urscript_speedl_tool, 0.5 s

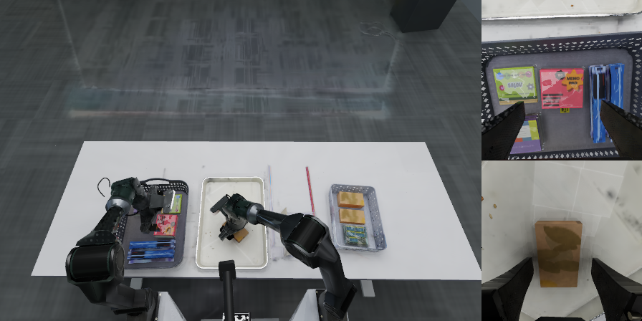R -23 998 336, 2 100 3, 71 -3 71, 73. L -298 916 352, 15 99 -1, -2 -1 -100, 89. Camera 1031, -1 84 54, 100 1 0

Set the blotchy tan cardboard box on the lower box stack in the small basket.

speedl(in_tool([0.000, -0.001, 0.024, 0.00, 0.00, 0.00]), a=5) # right
rq_move(63) # right
speedl(in_tool([0.000, 0.000, 0.000, 0.00, 0.00, 0.00]), a=5) # left
rq_move(22) # left
